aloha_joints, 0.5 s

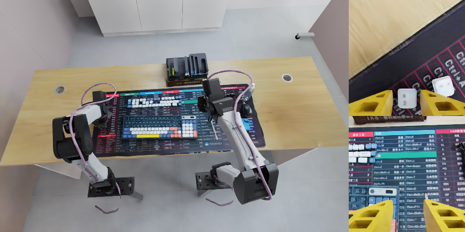R joints 11 68 61 -47 7 9, 309 -209 205, 59 -1 -81, -1 -100 1, 30. L joints 5 102 54 -26 -19 -48, 342 332 19, 23 35 -91, 82 -57 -1, 25. Camera -123 -48 936, 45 -1 -89, -6 -100 -1
[0.089, 1.781, 0.946, -0.455, -0.328, -0.829, 0.26, 0.196, 1.194, 1.071, -0.827, 0.128, 0.159, 0.32]

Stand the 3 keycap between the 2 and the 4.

[0.089, 1.776, 0.947, -0.453, -0.327, -0.825, 0.12, 0.196, 1.194, 1.071, -0.827, 0.128, 0.159, 0.32]
